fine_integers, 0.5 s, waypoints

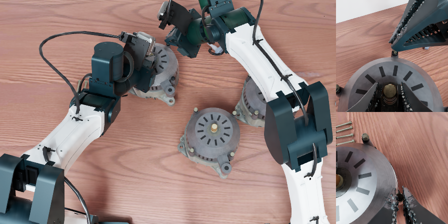R 481 73 149, 21 72 -66, 95 -31 -3, 8. L 421 118 161, 75 -41 -52, -47 -88 0, 13. Camera -3 1 921, 35 8 -93, 5 -100 -7
48094,7303,14901,-20214,-14417,-8801,783,42138,11844,16134,24673,-6233,13936,1321

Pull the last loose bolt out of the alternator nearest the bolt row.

48569,7621,21098,-20005,-14510,-9390,288,42135,11842,16135,24671,-6237,13936,0
